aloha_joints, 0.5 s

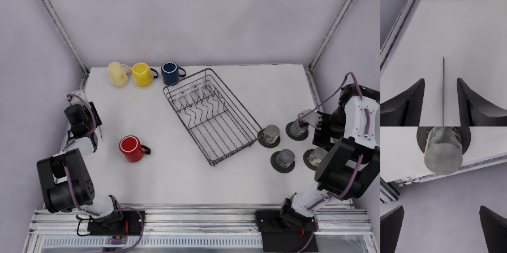R joints -28 94 83 -80 0 -98, 239 -470 154, -3 1 -100, 94 -34 -3, 86. L joints 20 86 38 24 0 1, 393 444 116, 86 31 -41, 33 -94 -1, 34. Camera -156 7 954, 51 3 -86, 0 -100 -3
[0.342, 1.498, 0.662, 0.416, -0.004, 0.013, 0.40, -0.497, 1.640, 1.443, -1.402, 0.007, -1.712, 0.99]

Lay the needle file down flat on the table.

[0.342, 1.498, 0.662, 0.416, -0.004, 0.013, 0.39, -0.497, 1.630, 1.456, -1.406, 0.006, -1.712, 1.00]
